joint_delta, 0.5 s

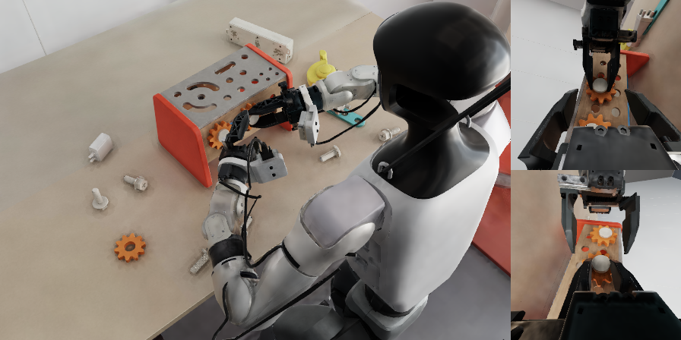R joints -62 -44 62 12 -24 -27 -3, 327 54 121, 35 91 -21, 10 18 98, 25. L joints -11 43 -14 -7 36 -30 -2, 311 76 118, 68 -73 4, -15 -19 -97, 71. Camera -220 415 780, 52 -35 -78, -55 -83 0

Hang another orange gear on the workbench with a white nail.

R500501499501502500501513 L502503504498495500500501
